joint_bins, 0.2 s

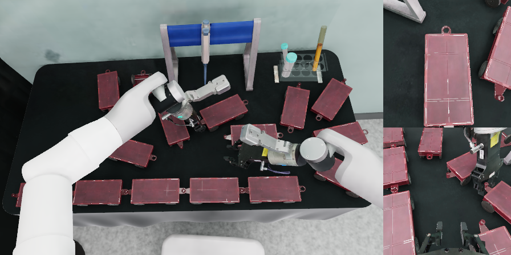R joints 58 56 -89 -97 50 7 27, 403 -49 87, 19 80 -57, 97 -23 0, 30. L joints -72 22 90 -62 -46 49 -32, 527 53 34, 16 -30 -94, -89 -46 0, 31. Camera 142 2 886, 39 8 -92, 5 -100 -7

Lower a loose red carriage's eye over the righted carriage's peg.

128 124 128 128 128 131 124 115 129 129 128 126 128 128 130 0
